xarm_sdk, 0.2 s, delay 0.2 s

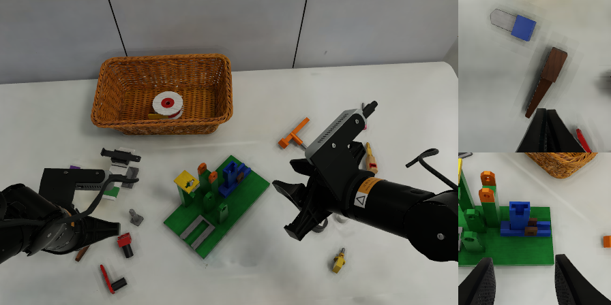R 245 -98 196, 60 53 -60, 71 -70 9, 37. L 221 258 80, 23 12 -96, 1 -99 -12, 0. Camera -1 15 684, 52 -4 -85, -9 -100 0
right.set_servo_cartesian([244.7, -97.9, 195.7, 171.8, -52.5, 51.7])
right.set_gripper_position(316)
left.set_servo_cartesian([221.3, 258.1, 79.6, -172.7, -13.5, -0.9])
left.set_gripper_position(0)

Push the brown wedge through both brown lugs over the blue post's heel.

right.set_servo_cartesian([226.6, -94.7, 208.0, 174.1, -53.2, 53.2])
right.set_gripper_position(308)
left.set_servo_cartesian([234.0, 253.0, 64.9, -172.7, -13.5, -0.9])
